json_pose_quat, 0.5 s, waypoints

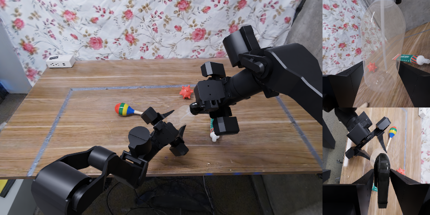R 374 -77 255, 36 44 -82, 89 10 45, 27. L 427 -16 141, 76 -66 2, -54 -64 -55, 56. Camera 15 40 637, 69 0 -73, -2 -100 -2
{"right": {"position": [0.374, -0.077, 0.255], "rotation": [0.003, 0.603, 0.740, 0.298], "gripper": 0.027}, "left": {"position": [0.427, -0.016, 0.141], "rotation": [0.046, 0.558, -0.424, 0.712], "gripper": 0.056}}

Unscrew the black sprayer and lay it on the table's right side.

{"right": {"position": [0.366, -0.091, 0.279], "rotation": [0.006, 0.604, 0.739, 0.299], "gripper": 0.021}, "left": {"position": [0.434, -0.009, 0.125], "rotation": [0.045, 0.559, -0.424, 0.711], "gripper": 0.049}}
